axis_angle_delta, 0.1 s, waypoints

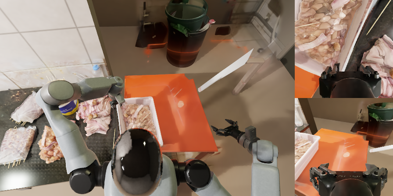R 298 -459 237, 74 33 -59, 38 -92 -3, 102. L 483 172 107, 4 7 -100, -54 84 4, 41. Camera -91 -23 1201, 51 -1 -86, -3 -100 0

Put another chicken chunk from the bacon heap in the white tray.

left position: 0.3 1.9 1.2; rotation: 0.54 -0.18 -0.82 3.3; gripper: 4.2
